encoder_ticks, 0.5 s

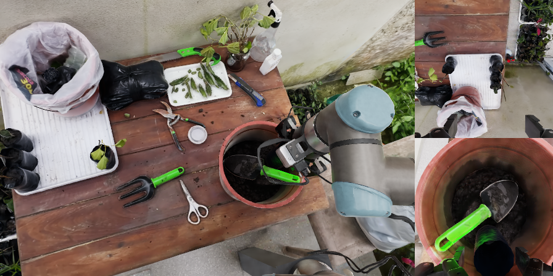R joints 73 -109 124 -105 -90 59, 364 -276 206, 0 -1 -100, 97 25 0, 70. L joints 72 -127 111 -103 -83 -16, 373 359 433, 49 -2 -87, 1 100 -2, 88. Camera 282 46 885, 23 -19 -95, -26 -96 13
2883,809,3459,852,1022,2716,70,2866,606,3312,876,1108,1865,88

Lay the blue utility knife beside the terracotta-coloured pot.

2883,787,3321,1011,1022,2716,70,2866,606,3312,876,1108,1865,88
